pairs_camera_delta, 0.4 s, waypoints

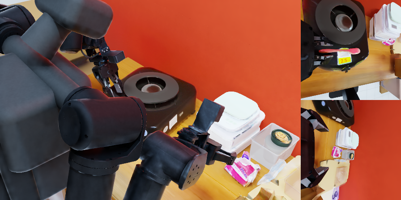R 185 129 996, 54 7 84, 75 41 -52, 107. L -138 -31 1386, 34 87 36, -68 49 -54, 34. Camera 973, 0 -79 -62

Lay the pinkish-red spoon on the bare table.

L: position x=-1 y=+21 z=+15 rotation rx=-0.1 ry=+0.1 rz=+0.1 grip=-1
